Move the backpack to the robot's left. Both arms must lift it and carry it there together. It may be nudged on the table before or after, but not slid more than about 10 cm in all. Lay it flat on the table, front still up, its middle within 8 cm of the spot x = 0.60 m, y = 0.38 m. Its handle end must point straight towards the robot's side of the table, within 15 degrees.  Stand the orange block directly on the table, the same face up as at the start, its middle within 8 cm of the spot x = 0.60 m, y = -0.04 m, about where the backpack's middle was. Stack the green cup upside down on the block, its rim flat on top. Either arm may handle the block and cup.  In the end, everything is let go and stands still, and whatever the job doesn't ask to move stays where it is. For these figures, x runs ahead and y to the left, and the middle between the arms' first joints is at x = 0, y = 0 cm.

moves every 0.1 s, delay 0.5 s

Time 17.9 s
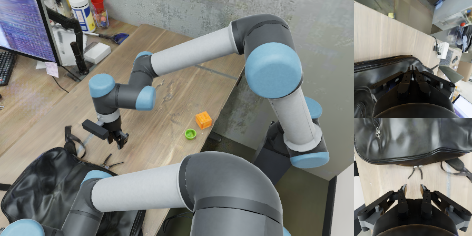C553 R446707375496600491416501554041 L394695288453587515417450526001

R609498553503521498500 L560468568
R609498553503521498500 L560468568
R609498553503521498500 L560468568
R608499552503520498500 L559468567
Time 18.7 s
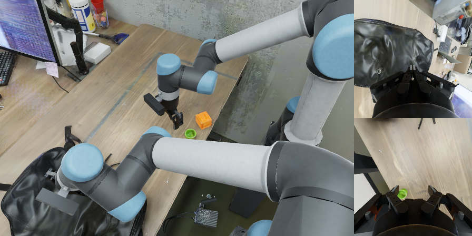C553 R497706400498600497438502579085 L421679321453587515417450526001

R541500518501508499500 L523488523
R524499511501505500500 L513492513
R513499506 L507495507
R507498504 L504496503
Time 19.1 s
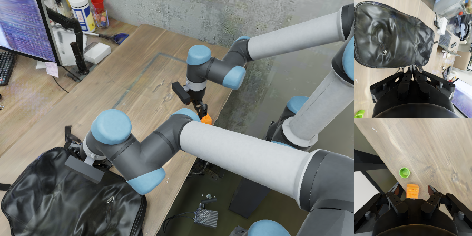C553 R521706412499600499452501588085 L434672337452587515417450526001

R504498502 L502496501
R502498502 L501496500
R501498501 L500497500
R501498501 L500497500
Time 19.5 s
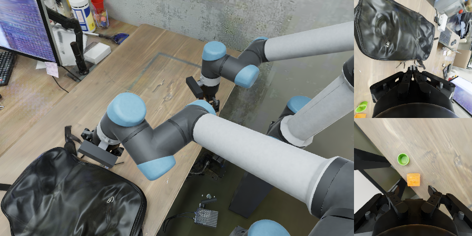C553 R533706418500600500459500591085 L441669344453587515417450526001

L500498500
hold
hold
hold
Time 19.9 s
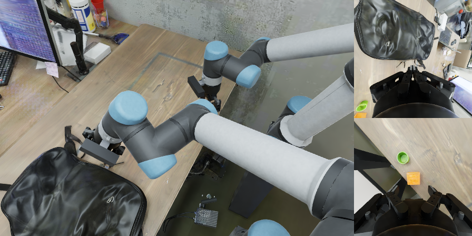C553 R534706418500600500460500592085 L441669345453587515417450526001

hold
hold
R495505499
R491509498500502499500
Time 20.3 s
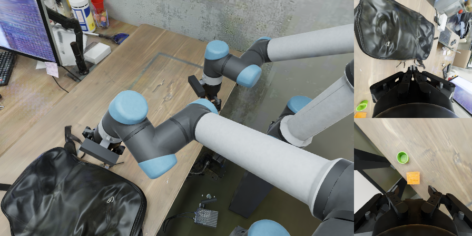C553 R534706418500600500460500592085 L441668345452587515417450526001

R490522498500503499500
R491533498500504500500
R493545499500503500500
R496555499
R498554499
R499551499
R499539499
R499528499
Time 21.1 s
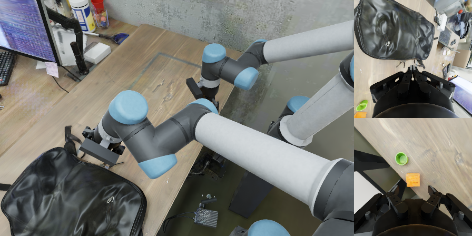C553 R533710418500600500462500592085 L441668345452587515417450526001

R500518498500500500460
R500511498500500500460
R500507498500500500460
R500504499
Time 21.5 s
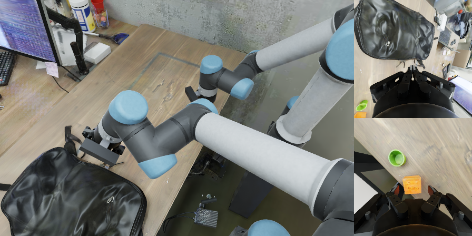C553 R532722418500600500463500593085 L441668345452587515417450526001

R499503499500500500460
R499502499500500500460
R500499499500500500460
R500499499500500500460
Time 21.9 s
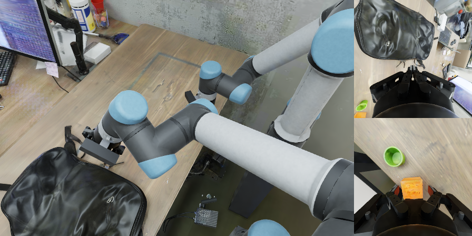C553 R532728418500600500463500593078 L441668345452587515417450526001

R500493499500500500460
R500487499
R496472499
R492459499
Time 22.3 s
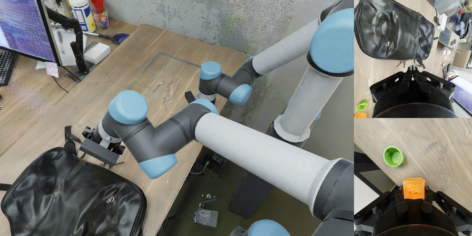C553 R532728418500600500463500593054 L441668345452587515417450526001

R475456499
R460458498
R436469496
R416479495
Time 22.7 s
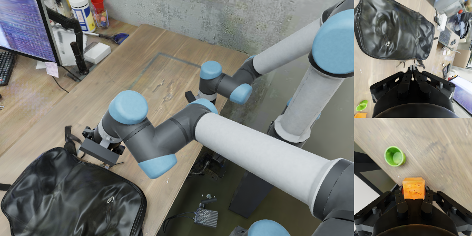C553 R532727418500600500463500593054 L441668345452587515417450526001

R401488494
R391494493
R386498492
R383500491
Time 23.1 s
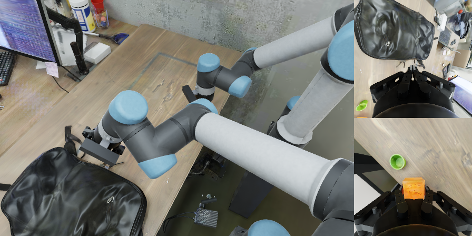C553 R528718418501600500463500593054 L441668345452587515417450526001

R384502491
R385504490
R400512491
R414519492
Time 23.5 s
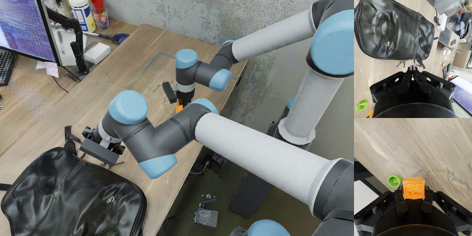C553 R506713417500600500463500593054 L441668345452587515417450526001

R438529494
R458537495
R475536497
R486534497
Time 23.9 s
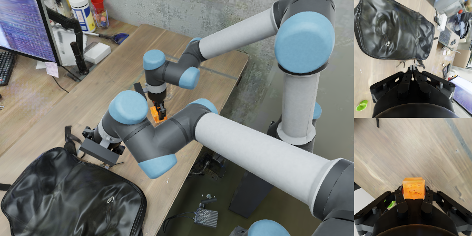C553 R479713415500600500463500593054 L441668345452587515417450526001

R492526498
R495520498
R497514499
R498510498
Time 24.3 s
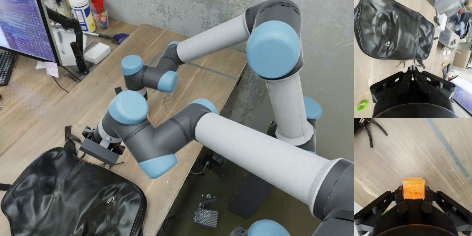C553 R463719414500600500463500593054 L441668345452587515417450526001

R499507498
R499506498
R499505498
R499504498
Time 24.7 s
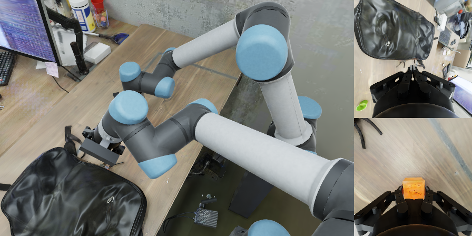C553 R460725414500600500463500593054 L441668345452587515417450526001

R500504498
R500502499
hold
hold
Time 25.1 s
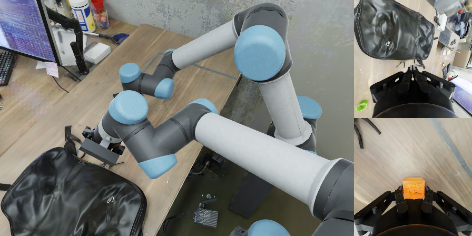C553 R460726414500600501463500593054 L441668345452587515417450526001

hold
hold
R500499500500500500531
R500498500500500500531
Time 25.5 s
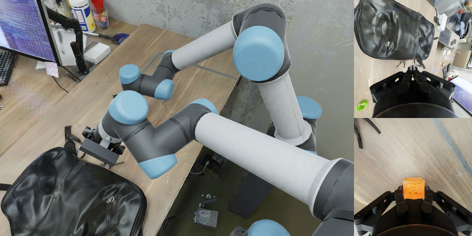C553 R460727413500600500463500593054 L441668345452587515417450526001

R500496500500500500531
R500494500500500500531
R500481500500500500525
R499468500500500500510
R504449499
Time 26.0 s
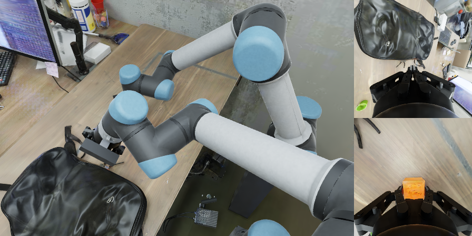C553 R460728413500600500463500593054 L441668345452587515417450526001

R508434498
R527435494
R544440490
R568456484
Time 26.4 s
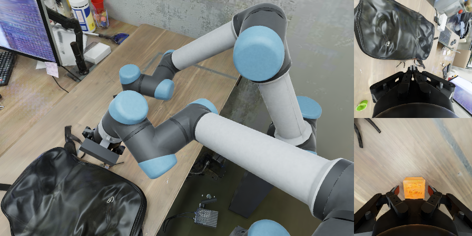C553 R460727413501600500463500593085 L441668345452587515417450526001

R588472480
R602484477
R610491475
R611495475
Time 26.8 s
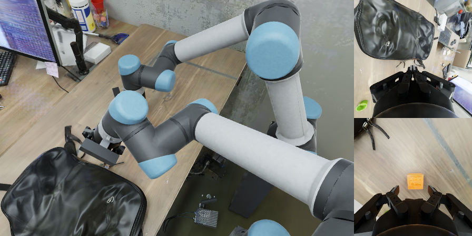C553 R463715412501600500463500593085 L441668345452587515417450526001

R609497476
R593498479
R578499483
R553499488
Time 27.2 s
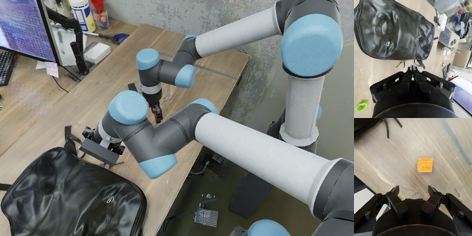C553 R482707408501600500463500593085 L441668345452587515417450526001

R534499493
R518498497
R509498499
R504498501
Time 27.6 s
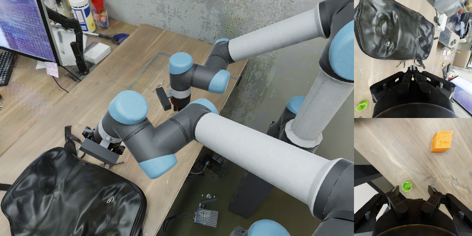C553 R508706402501600500463500593085 L441668345452587515417450526001

R502498501
R501498501
hold
hold
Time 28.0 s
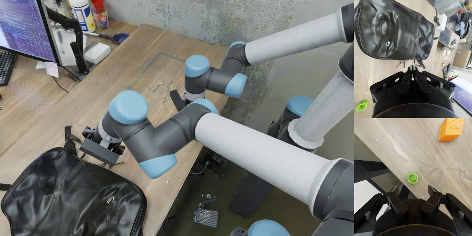C553 R518706399501600500463500593085 L441668345452587515417450526001

hold
hold
hold
R495505499500500500488
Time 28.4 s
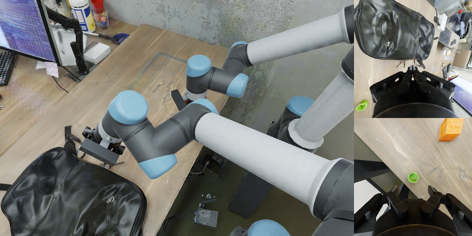C553 R519706399501600500463500593085 L441668345452587515417450526001

R491509497500500500488
R491522497500500500488
R491532497
R494546498
R496556499
